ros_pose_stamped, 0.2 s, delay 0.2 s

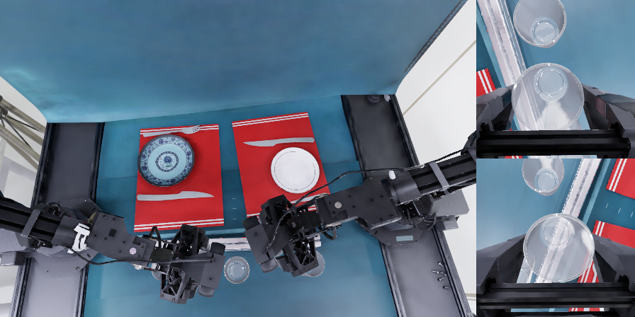R -88 -82 204, -12 38 -92, 95 32 1, 62. L -120 79 150, -11 -36 -93, -95 31 0, 62. Camera -156 -8 870, 38 -3 -92, -8 -100 0
right_pose: {position: {x: -0.0877, y: -0.0824, z: 0.2039}, orientation: {x: -0.571, y: -0.796, z: -0.121, w: 0.161}}
right_gripper: {position: 0.0625}
left_pose: {position: {x: -0.1203, y: 0.0786, z: 0.1497}, orientation: {x: 0.578, y: -0.793, z: 0.116, w: 0.155}}
left_gripper: {position: 0.0620}

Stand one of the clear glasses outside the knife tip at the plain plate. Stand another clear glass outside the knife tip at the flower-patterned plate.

right_pose: {position: {x: -0.0167, y: -0.0768, z: 0.2175}, orientation: {x: -0.626, y: -0.750, z: -0.140, w: 0.161}}
right_gripper: {position: 0.0211}
left_pose: {position: {x: -0.1097, y: 0.0746, z: 0.1979}, orientation: {x: 0.578, y: -0.790, z: 0.124, w: 0.164}}
left_gripper: {position: 0.0212}
